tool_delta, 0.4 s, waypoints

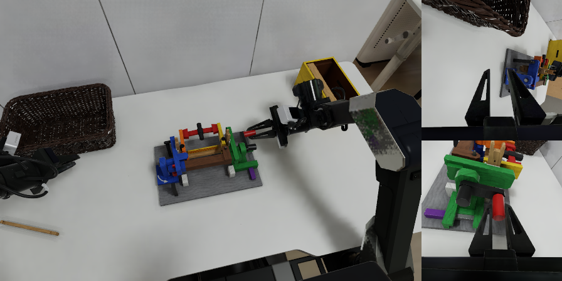R 112 595 373, -96 25 -13, -19 -25 95, 15. L -325 546 265, 45 65 62, 64 -71 28, 22. Camera 671, 0 86 51, 100 0 0

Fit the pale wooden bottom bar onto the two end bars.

R500500500500500500485 L496414476543501458499
